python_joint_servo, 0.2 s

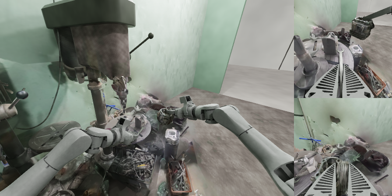R joints -17 -38 -24 -95 49 -46 1, 767 -148 106, 80 39 -45, 43 -90 -2, 35. L joints 38 40 20 -120 -52 55 10, 619 86 18, 72 -41 -56, -50 -87 0, 10. Base. Camera 29 25 546, 91 -1 -42, 0 -100 1
right.servo_j([-0.302, -0.669, -0.424, -1.666, 0.847, -0.811, 0.021])
right.gripper.move(0.035)
left.servo_j([0.657, 0.699, 0.352, -2.093, -0.899, 0.959, 0.178])
left.gripper.move(0.010)
base.move(0.000, 0.000, 0.000)

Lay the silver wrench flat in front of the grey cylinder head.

right.gripper.move(0.000)
left.servo_j([0.647, 0.695, 0.361, -2.080, -0.892, 0.953, 0.173])
left.gripper.move(0.007)
